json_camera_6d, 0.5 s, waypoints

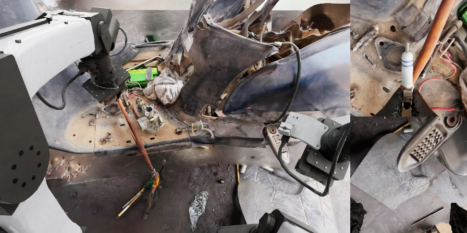R 300 89 460, 7 36 93, 56 -79 26, 79. L -170 -55 576, -5 38 92, 65 -69 32, 11. Camera 556, 4 -51 -86
{"right": {"position": [0.300, 0.089, 0.460], "rotation": [-0.827, -0.500, 0.255, 0.557, -0.789, 0.260], "gripper": 0.079}, "left": {"position": [-0.170, -0.055, 0.576], "rotation": [-0.756, -0.620, 0.211, 0.653, -0.686, 0.321], "gripper": 0.011}}

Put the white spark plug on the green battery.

{"right": {"position": [0.300, 0.089, 0.460], "rotation": [-0.828, -0.500, 0.254, 0.557, -0.789, 0.261], "gripper": 0.079}, "left": {"position": [-0.153, -0.120, 0.589], "rotation": [-0.014, -0.964, 0.264, 0.999, -0.005, 0.035], "gripper": 0.004}}
